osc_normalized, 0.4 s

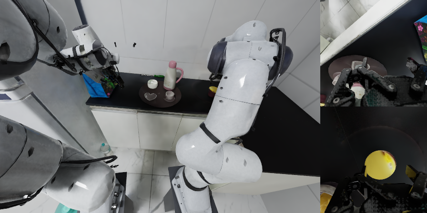R 593 -587 117, 0 0 -100, 43 90 0, 88. L 532 171 171, 22 -22 -95, 71 71 0, 88. Camera -114 8 611, 69 -14 -71, -13 -99 7

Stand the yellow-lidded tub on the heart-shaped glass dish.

[0.007, -0.058, 0.006, 0.000, 0.000, 0.000, -1.00, 0.000, 0.000, 0.000, 0.000, 0.000, 0.000, -1.00]
